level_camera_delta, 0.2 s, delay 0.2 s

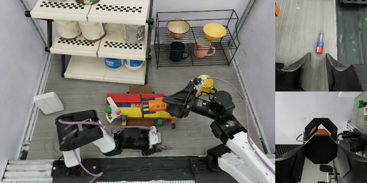R 96 658 360, -92 1 40, 1 100 -1, 58. L 90 928 279, 93 36 5, 6 0 -100, 28. Camera 953, -1 85 53, 100 1 0

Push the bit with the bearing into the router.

R500500500500500500460 L514503498499504497499
